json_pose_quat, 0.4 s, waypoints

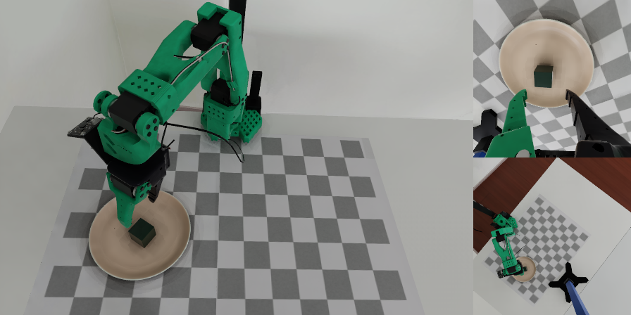R 193 -109 67, 5 -2 -100, -87 50 -5, 41. Camera 415 -10 469, -61 4 -79, -3 100 7
{"arm": {"position": [0.193, -0.109, 0.067], "rotation": [0.016, -0.501, 0.865, -0.020], "gripper": 0.041}}

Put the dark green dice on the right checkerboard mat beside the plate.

{"arm": {"position": [0.206, -0.115, 0.057], "rotation": [0.003, -0.502, 0.865, 0.003], "gripper": 0.042}}
